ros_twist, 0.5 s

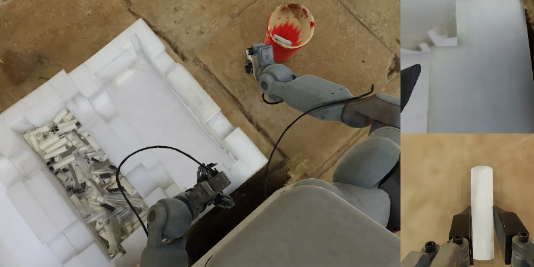R 453 -474 18, 51 -27 -82, -46 -89 0, 19. L 182 -110 178, -3 -66 -75, -100 4 0, 100. Camera 143 30 1331, 16 -14 -98, -65 -76 0

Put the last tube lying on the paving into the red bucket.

right_twist: {linear: {x: -0.008, y: 0.005, z: 0.030}, angular: {x: 0.01, y: 0.00, z: 0.00}}
right_gripper: {position: 0.000}
left_twist: {linear: {x: 0.000, y: 0.010, z: 0.042}, angular: {x: -0.06, y: 0.00, z: 0.01}}
left_gripper: {position: 0.101}
